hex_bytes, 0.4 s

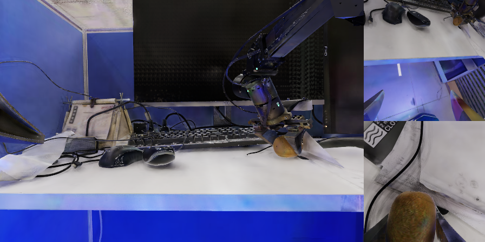R 264 100 571, 50 83 23, 45 -2 -89, 46. L -173 42 219, 51 45 73, 85 -41 -34, 88. Camera 121, 0 5 100, 100 1 0

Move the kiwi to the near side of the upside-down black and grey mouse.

82181D7287FC7FC7FE979800800800800800800000
